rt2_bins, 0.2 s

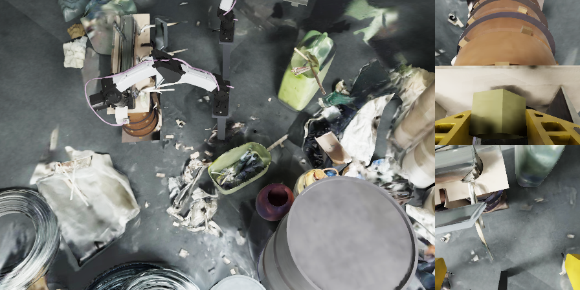R 279 -274 718, 50 0 -87, -1 -100 -1, 94. L 436 327 455, 5 -40 -91, 99 13 0, 40. Camera -50 1163 1759, 3 -45 -89, -100 -7 0

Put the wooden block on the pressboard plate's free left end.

0 128 128 128 128 128 128 0 128 128 128 128 128 128 255
